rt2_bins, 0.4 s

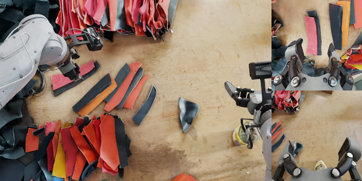R 462 -237 205, 81 14 -57, 16 -99 -2, 121. L 517 248 71, 5 -16 -99, -87 -50 4, 61. Camera 191 50 1025, 27 1 -96, 4 -100 0

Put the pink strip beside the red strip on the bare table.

0 128 128 128 128 128 128 0 135 134 126 127 129 127 124
